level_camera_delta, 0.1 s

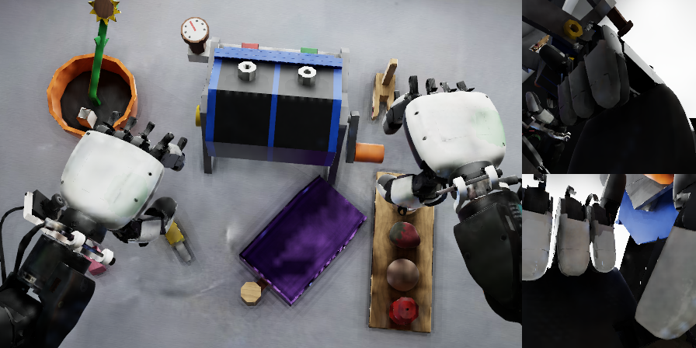R 149 788 248, -75 63 18, -9 17 -98, 47, tips 43 109 69, 45 38 76, 27 74 5, 40 74 -9, 51 73 -27. L -104 814 219, 81 59 4, 27 -43 86, 33, tips 35 -102 70, 35 -43 71, 12 -75 5, 24 -76 -10, 38 -78 -26. Camera 890, 0 96 27, 100 0 0

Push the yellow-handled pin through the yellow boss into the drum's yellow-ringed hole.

R500500500500500500497t500501500i500499500 L474522477497539512507t500501500i500499500
